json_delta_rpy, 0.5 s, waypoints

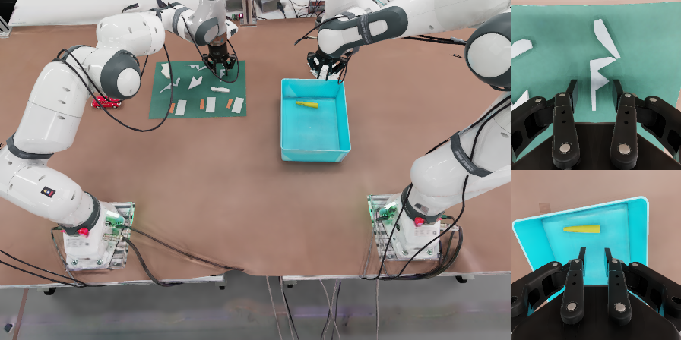R 464 -272 182, -1 0 -100, -24 -97 0, 25. L 652 114 19, -2 1 -100, -4 -100 -1, 41. Camera -305 -22 1028, 43 0 -90, -3 -100 -2

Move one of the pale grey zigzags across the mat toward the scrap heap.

{"right": {"position": {"x": -0.1, "y": 0.2, "z": 0.0}, "rotation": {"roll": 0.0, "pitch": -0.1, "yaw": 0.0}}, "left": {"position": {"x": 8.7, "y": -3.9, "z": -7.8}, "rotation": {"roll": -0.5, "pitch": -1.2, "yaw": 0.4}, "grip": 0.46}}
